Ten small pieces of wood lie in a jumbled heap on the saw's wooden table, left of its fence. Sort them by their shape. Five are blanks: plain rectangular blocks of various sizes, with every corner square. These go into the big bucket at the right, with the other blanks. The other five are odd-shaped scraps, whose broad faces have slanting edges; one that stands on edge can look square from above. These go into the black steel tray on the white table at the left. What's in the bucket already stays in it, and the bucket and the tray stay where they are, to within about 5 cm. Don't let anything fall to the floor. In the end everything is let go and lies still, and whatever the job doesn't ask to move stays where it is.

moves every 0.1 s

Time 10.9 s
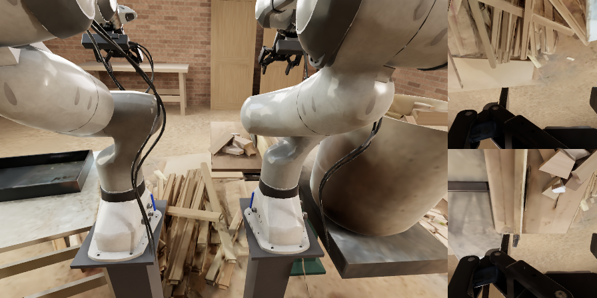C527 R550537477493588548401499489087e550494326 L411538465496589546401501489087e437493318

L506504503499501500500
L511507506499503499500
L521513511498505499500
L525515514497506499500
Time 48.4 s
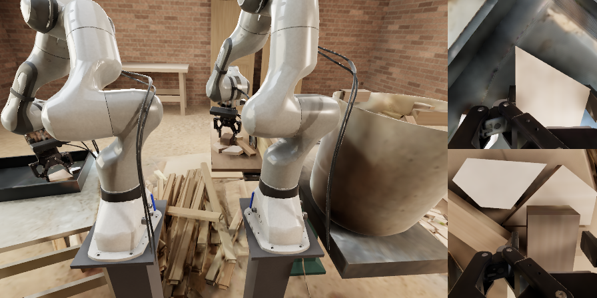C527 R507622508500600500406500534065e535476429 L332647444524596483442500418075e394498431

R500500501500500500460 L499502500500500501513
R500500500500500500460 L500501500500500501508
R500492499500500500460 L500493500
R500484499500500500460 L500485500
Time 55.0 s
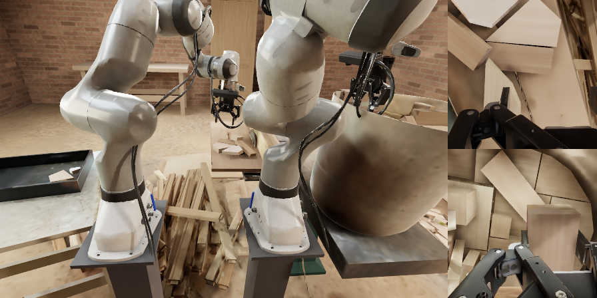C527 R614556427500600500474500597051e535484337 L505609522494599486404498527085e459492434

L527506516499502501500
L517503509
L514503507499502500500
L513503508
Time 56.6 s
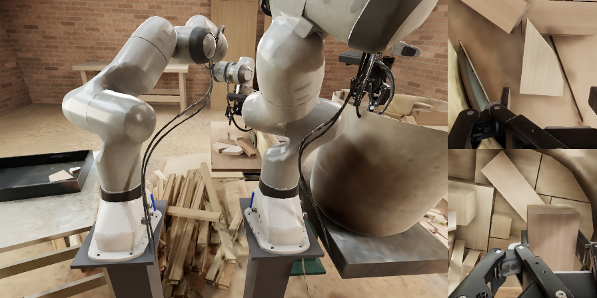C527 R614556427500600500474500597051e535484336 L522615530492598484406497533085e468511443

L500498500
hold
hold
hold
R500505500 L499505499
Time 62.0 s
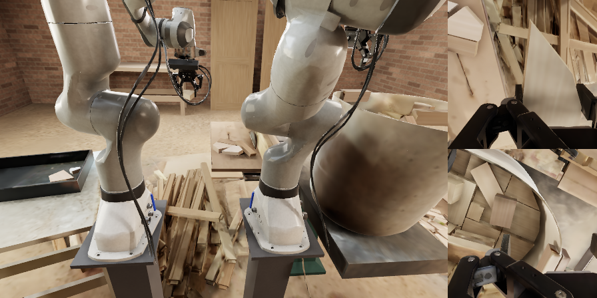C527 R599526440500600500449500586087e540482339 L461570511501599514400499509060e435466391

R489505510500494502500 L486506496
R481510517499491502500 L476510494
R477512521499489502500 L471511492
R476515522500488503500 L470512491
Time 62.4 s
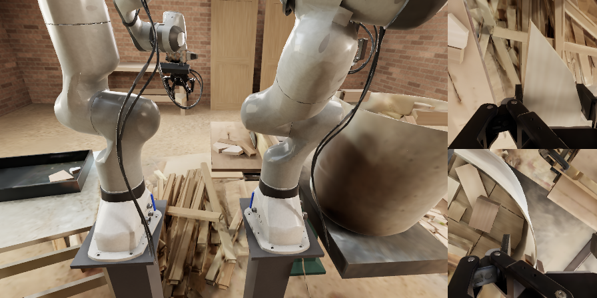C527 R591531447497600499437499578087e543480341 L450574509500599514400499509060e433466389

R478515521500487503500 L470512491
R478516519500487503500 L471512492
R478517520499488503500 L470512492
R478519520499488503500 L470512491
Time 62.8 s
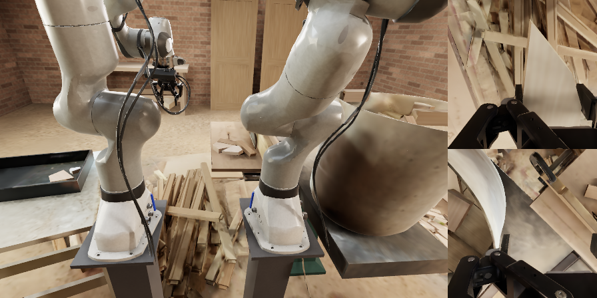C527 R581538456492600497423496564087e548478344 L437579505500599514400499509060e431465387

R479519520499488503500 L471512491
R480520519499488503500 L471512491
R481520519499487503500 L471512492
R481521519499487503500 L471511492
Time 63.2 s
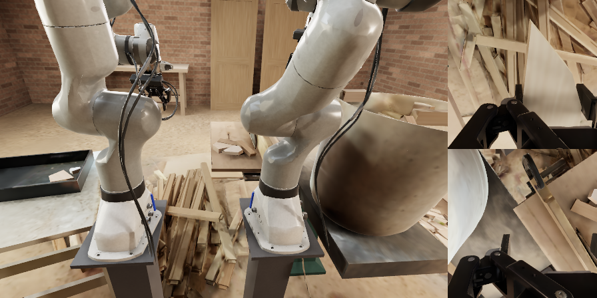C527 R573546464489599493412494548087e552474351 L425584501500599514400499509060e429465386

R480522518499488503500 L471511492
R481523517499488502500 L470512492
R482524517498488502500 L470513492
R482524517498488503500 L470513492
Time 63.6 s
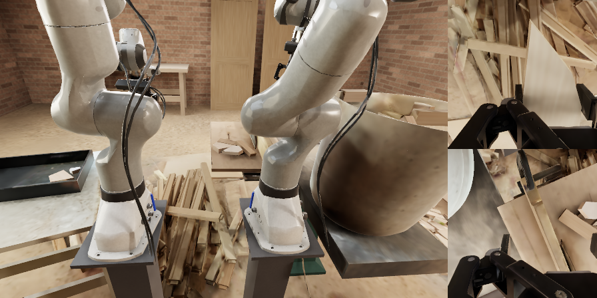C527 R565556471488599489405492531087e555470361 L412589497501599514400499509060e427465387

R482523518498488503500 L471513493
R483522517498488502500 L470513493
R482522517498488502500 L470513493
R482523518498488502500 L470513493
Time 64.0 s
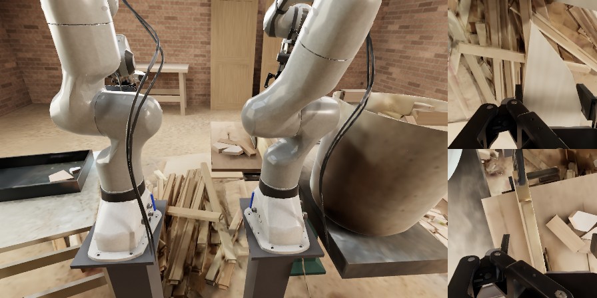C527 R558567478487598483401489513087e556467374 L399595493501599514400499509060e426466389

R483523517498488502500 L470512492
R482523517498488502500 L470513492
R482523518498488502500 L470513493
R482523518497488502500 L470513493
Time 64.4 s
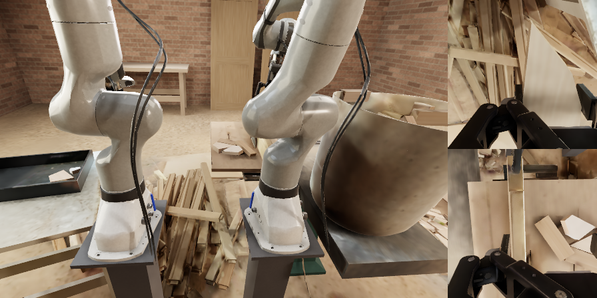C527 R551577485489597478401487495087e553465388 L386600489501599514400499509060e424467393

R482523517497488502500 L469513493
R482522518497488501500 L469512493
R482522517498488501500 L469513494
R481522517497487501500 L470513494
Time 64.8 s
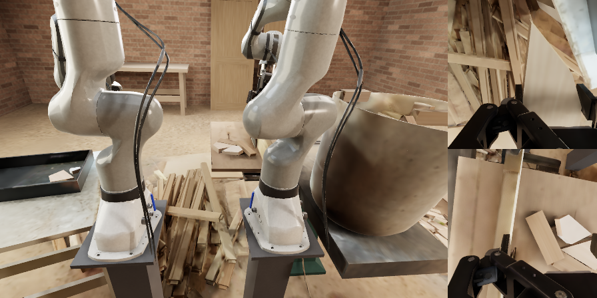C527 R543587492492596472404485476087e547467404 L373605485501599514400500509060e422468399

R482523517497488501500 L469513493
R482523518497488501500 L469512493
R481522518498488501500 L469512493
R481522517497488501500 L469513493
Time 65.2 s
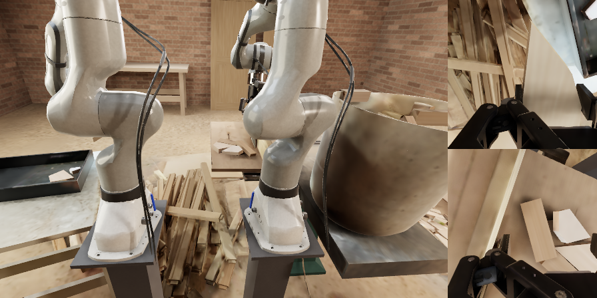C527 R536597499497594467410483460087e540471418 L361610481501599514400499509060e420471406

R481522517497488500500 L469513493
R482523518497488500500 L469513494
R481522518497488500500 L470513494
R483521516497488500500 L470513493
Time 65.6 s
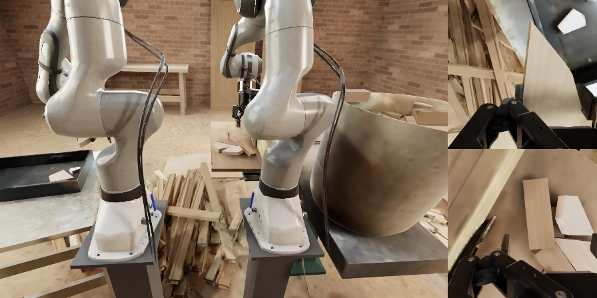C527 R529608506503593463419480444087e533478430 L348616477500599514400499509060e415475413

R484519515497489500500 L469512493
R491509508498494500500 L469512493
R497500502 L470513494
R500495498 L470514494
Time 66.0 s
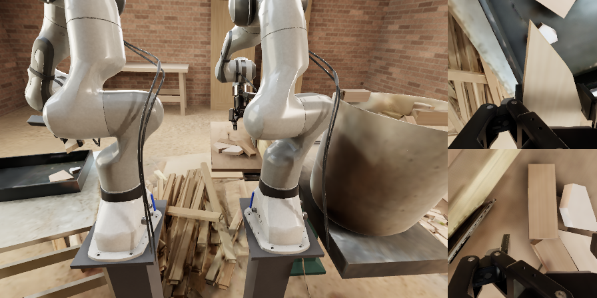C527 R526612509506592461424479439087e530482436 L335621473501599514400499509060e409480419

R499497499 L469514494
L469513493
L470512493
L483507497
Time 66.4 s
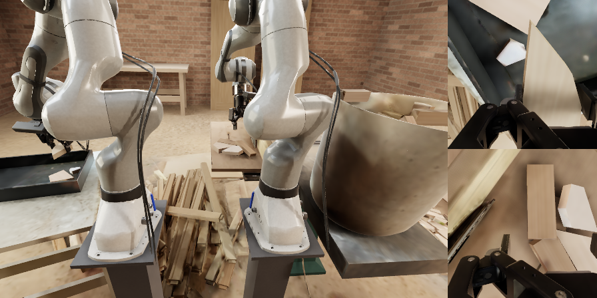C527 R525611509506592461424479439087e530482436 L323626469501599514400499509060e401485422

L485507499
L485507498
L480509495
L487506497
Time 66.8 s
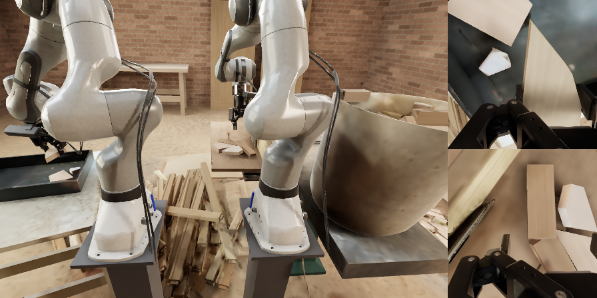C527 R525611509506592461424479439087e530482436 L316629467501599514400499509060e397488424

L492503501
L493504500
L491505498
L491504498
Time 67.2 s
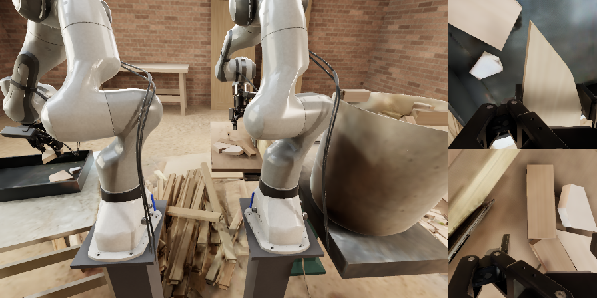C527 R525611509506592461424479439087e530482436 L313630467501599514400499509060e395490424

L493503500
L493504499
L493504499
L495502500
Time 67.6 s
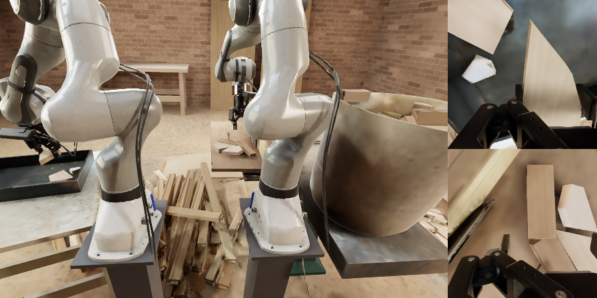C527 R525611509506592461424479439087e530482436 L311631466501599514400499509060e394491425

L498501501
hold
hold
hold
hold
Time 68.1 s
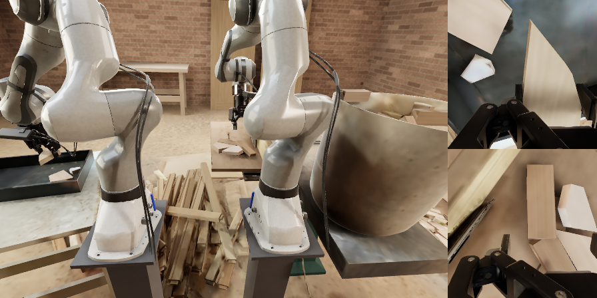C527 R525611509506592461424479439087e530482436 L310631466501599514400500509060e393492425

hold
hold
R500505498500500500478 L500505500
R500510497500500500478 L500511500
R500518495501500500482 L499520500
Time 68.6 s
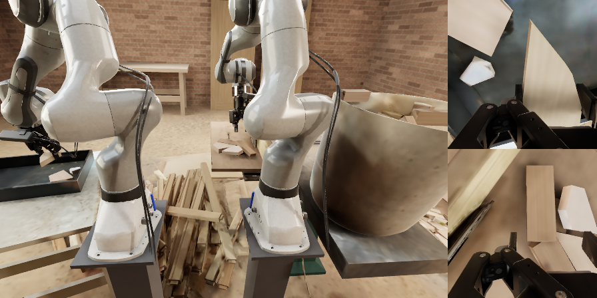C527 R526614508506592461424479439069e530482436 L311634466501599514400500509060e392494426

R500523494501500500493 L499525501
R500523492 L499525501
R500521493 L499523501
R500515495 L498517500
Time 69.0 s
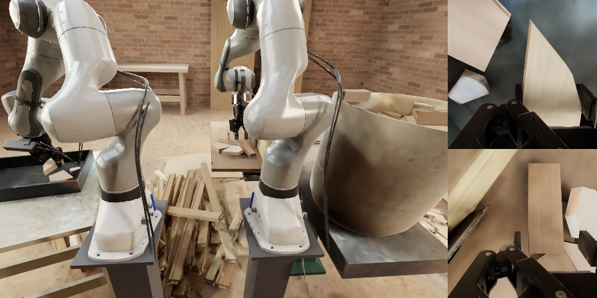C527 R526622504507592461424480439066e529484438 L311645466501599514400500509060e388499428

R500512497 L499513500
R500508498 L499508501
R500508498 L500506501
R500506499500500501460 L499504500501500500514
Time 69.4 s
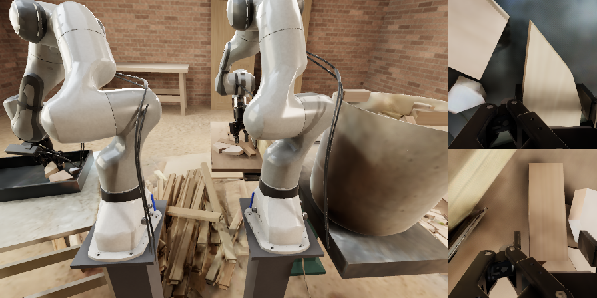C527 R526625503507592461424480439064e529484439 L311648466501599514400500509060e386502429

R500504500500500501460 L499503500501500500513
R500502501500501500460 L499500500500500500513
R499501501500500500460 L500500501500500500508
R498494504500500500460 L501492500
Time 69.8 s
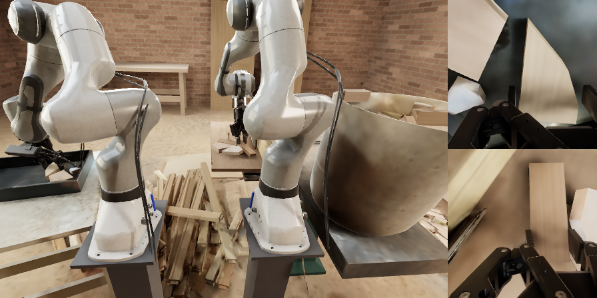C527 R526625503507592461424480439042e529484439 L310648467501599515400500509073e386501428

R498486507500500500460 L500484499
R499472507500500500460 L502470499
R501463504 L504464499
R505452498500501500490 L517458501498499500514
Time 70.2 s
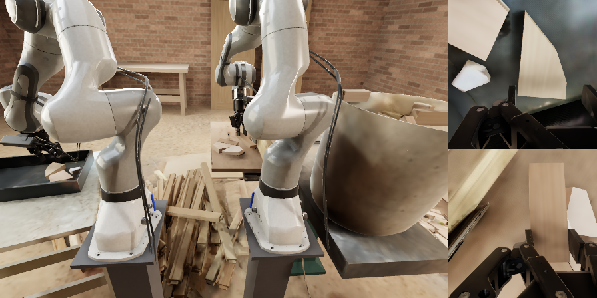C527 R525613506506592461424479439042e531480434 L311636467501599516400500509074e391494425

R507447493 L528457503497499500514
R517450483502509500490 L541459506496498500511
R524457475503516500490 L545464505496498500500
R531463469504517500490 L545467504496498501500
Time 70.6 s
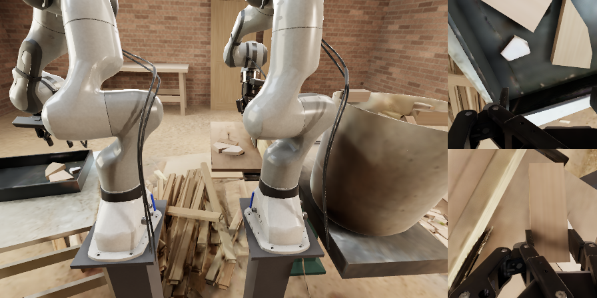C527 R533593499500593464415481451042e539471418 L327620471501599511400500507087e405481418

R530462470504516499490 L545466506496498501500
R528461470503515499490 L544465506496498501500
R529462470503516499490 L544466505496498500500
R530463471504516499490 L544467504496498500500
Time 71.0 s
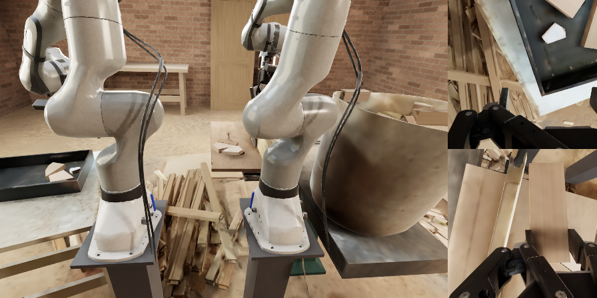C527 R546576487493595470405484473042e549466396 L345605475500600507400500504087e416472406

R529463470504515499490 L544467505496498500500
R529463470503516499490 L544466506496498501500
R529462471503516498490 L543466506496498501500
R523470476502513498490 L536473504497498500500
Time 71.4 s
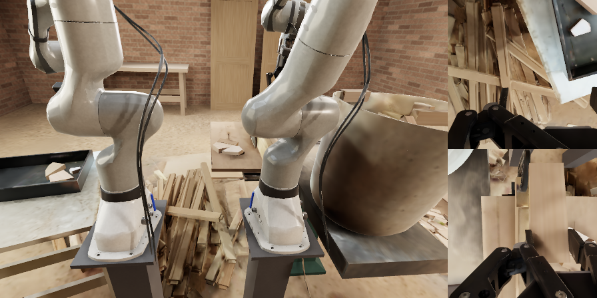C527 R559559475489597477401487495042e555467375 L364591478500600502400500501087e421467392

R518477480502510499490 L528479503497498500500
R508490491500505499490 L513492500
R502498498 L504497500
R498502501 L499501498
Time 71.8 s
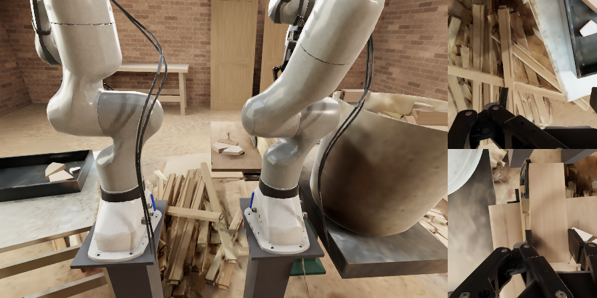C527 R562555471488597478401488502042e556468368 L369587479500600500400500500087e422466387

hold
hold
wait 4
R503494497501502500490 L507501501501499500500
R506488494501505500490 L515502501501497499500
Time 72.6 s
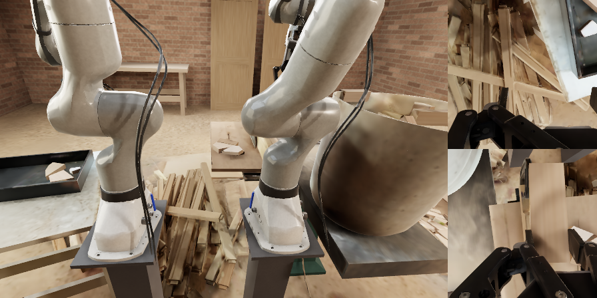C527 R563554471488597479401488504042e556469367 L370588479500600500400500499087e422466387

R512478489502508499490 L526504501500495499500
R514473487502509498490 L531505501500493499500
R515471486501510498490 L534505502500493499500
R514472486501510498490 L532505501500493499500
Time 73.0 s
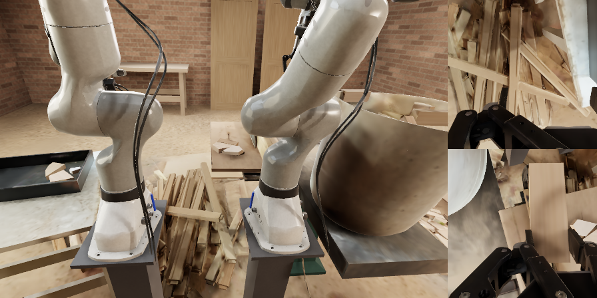C527 R569543465487598484402490518042e555471359 L383590479502600500401502489087e424466384

R514473487501510498490 L531504502500493498500
R514473486501511498490 L533505502501493498500
R515473486501511498490 L534505502501492499500
R516474486501510498490 L533505501501492499500
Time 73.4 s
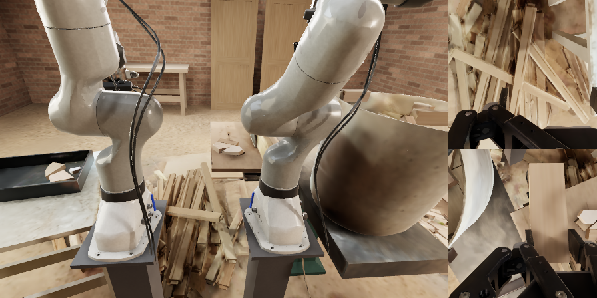C527 R575531460487598488406492533042e553473353 L397592480503600501403504478087e425465382

R517476484501510498490 L533504502500493498500
R519479483501511498490 L532505502500493498500
R522484481501512497490 L533505502501493499500
R524488481501511497490 L534505501501493499500
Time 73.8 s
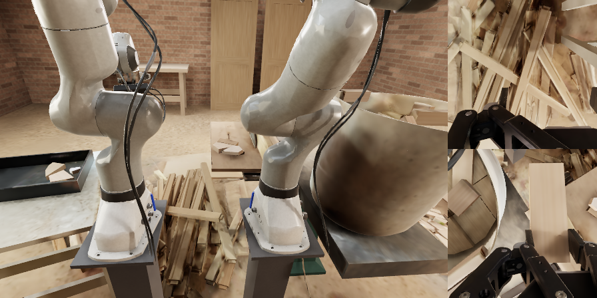C527 R584523452489599492413494549042e550475349 L411594481505600502406506468087e427465381

R525492480501511498490 L533505501501493498500
R526495480501511498490 L532504502500493498500
R526498480500510498490 L533505502500493499500
R526500480500510497490 L533505502501492499500
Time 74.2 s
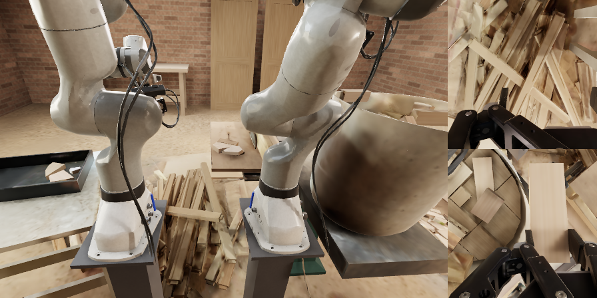C527 R596521443491599494422496562042e547477345 L425596482507600503410508458087e429465381

R527500480501510498490 L533506502501492499500
R527500480501510498490 L532506502501493498500
R526500480501510497490 L533506503500493498500
R526500481500510497490 L533506503500493499500
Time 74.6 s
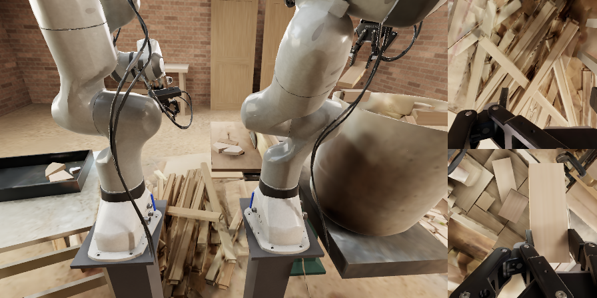C527 R607521434494600497433498574042e543479343 L439598483508600505415510448087e431465383

R526505481500512497490 L533506502501493499500
R526510482500513497490 L533505503501493499500
R518521488500507498490 L532506502501493499500
R511529493 L532506503500492499500
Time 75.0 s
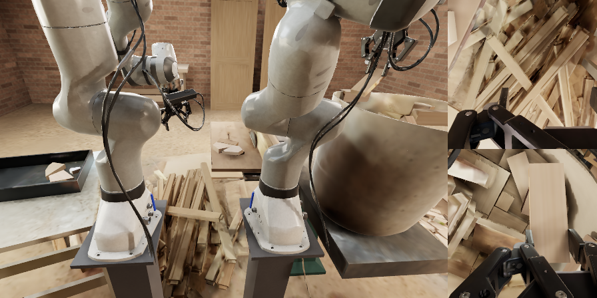C527 R616527427496600497443500582042e541480342 L453600483509599507421512439087e434465385

R505534498 L534506503500492498500
R503534500 L533506503501493499500
R500532500 L533506503501493499500
R501530500 L533506502501493499500
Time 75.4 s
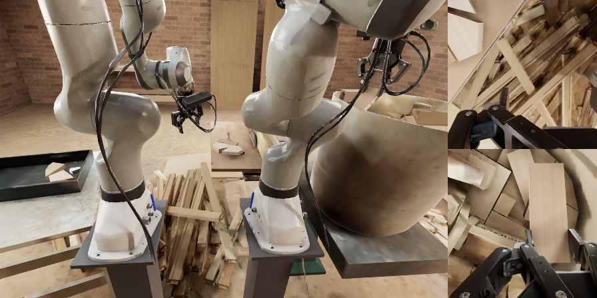C527 R617541427496600497443500582042e540481340 L467602484510599510429514431087e437466389

R501516500 L532505503501493499500
R501504501 L533506503501493499500
R500497501 L533507503500493499500
L533506504500493499500
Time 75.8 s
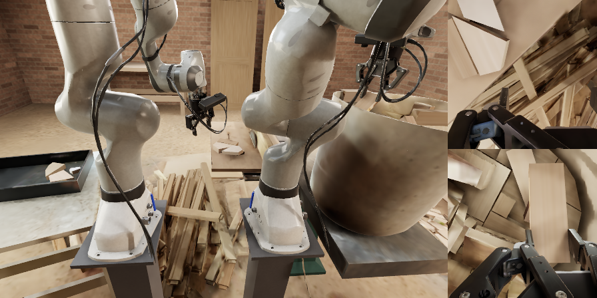C527 R617544427496600497443500582042e540481339 L481604485510599512437516424087e440467394

L532506504501493500500
L533506503501493500500
L533507502501493499500
L532506503501493499500
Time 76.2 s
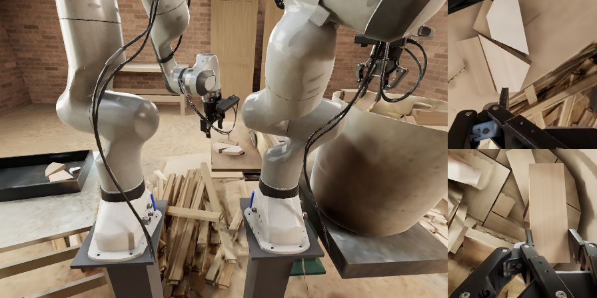C527 R617544427496600497443500582042e540481339 L495606486510598514445518418087e444469400

L532507503501493500500
L532508503501493500500
L519506503500496500500
L514506503500497500500
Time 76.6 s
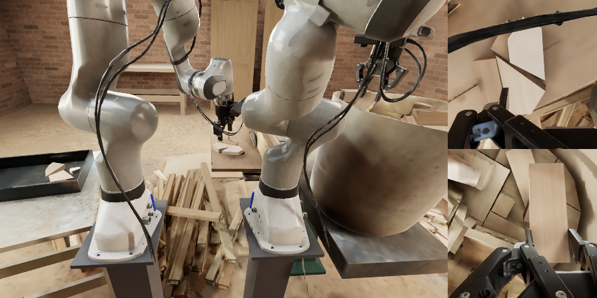C527 R617544427496600497443500582042e540481339 L506609486509598516452519414087e448471406

L514505503501495500500
L520507501501496500500
L514507501500497500500
L507504504500497499500
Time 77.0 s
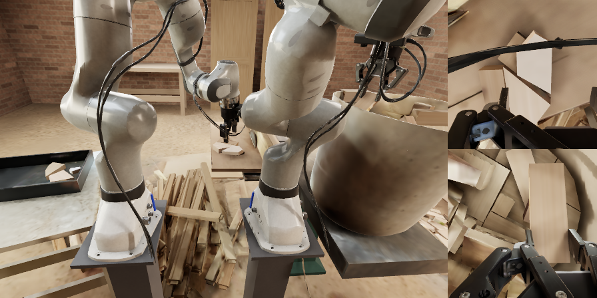C527 R617544427496600497443500582042e540481339 L512611487509598517457519412087e451473408

L507503503501498500500
L509505501501498500500
L508505501
L506504502500498500500
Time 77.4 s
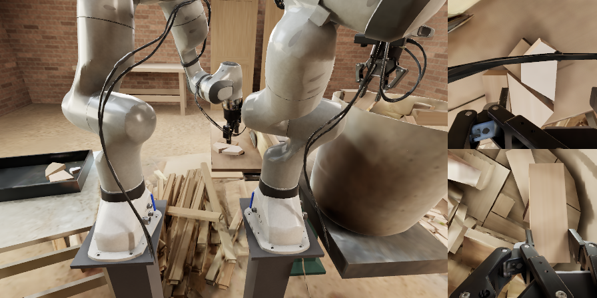C527 R617544427496600497443500582042e540481339 L515612487508598519459520411087e453474410

L506504502
L507504502500498500500
L504503502
L501501501
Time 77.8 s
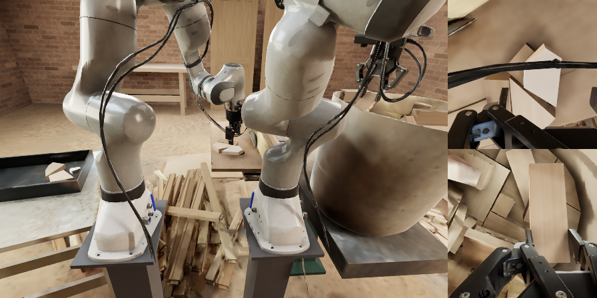C527 R617544427496600497443500582042e540481339 L517613487508598519461521410087e454475411

hold
hold
hold
R501506499 L500505502500500500488
R500511499 L501510502500500500488
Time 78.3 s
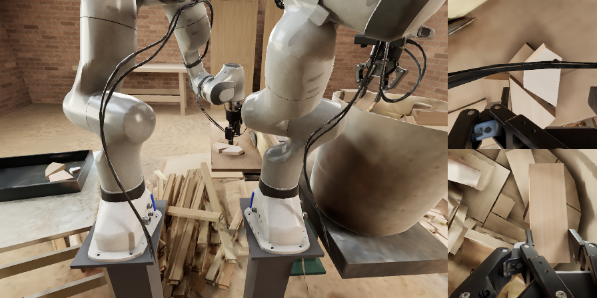C527 R617545427496600497443500582042e540481340 L516614487508598519461521410079e454475412

R501521500 L502519504500500500491
R502526500 L503523505
R502527500 L503523507
R501525500 L503520506
